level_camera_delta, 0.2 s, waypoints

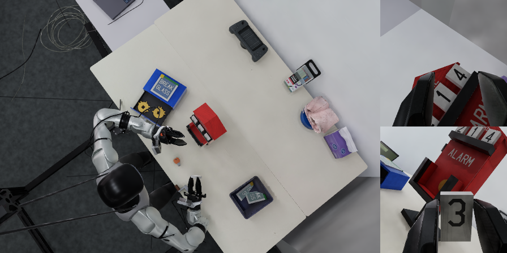R 20 1361 -20, -2 -31 95, 79 -59 -18, 26. L -27 1231 132, 86 -41 -29, 19 80 -57, 36. Camera 1504, 0 99 15, 100 0 0

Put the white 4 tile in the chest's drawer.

R500500500500500500487 L508499500479490500499
